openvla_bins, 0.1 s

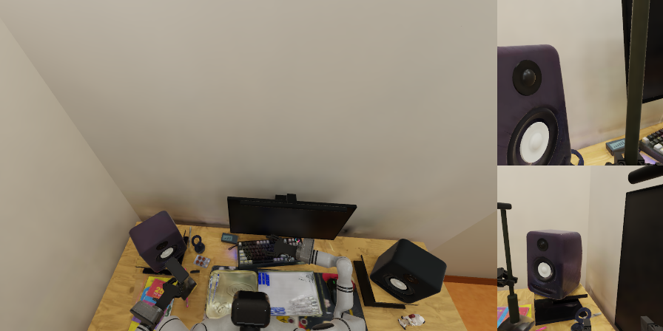R 83 360 995, -91 -11 39, 34 -73 59, 61. L -305 503 971, 38 -50 78, 90 38 -19, 14. Camera 1289, 2 -68 -73

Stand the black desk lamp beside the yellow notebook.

128 128 128 128 128 128 254 117 131 125 128 123 124 0
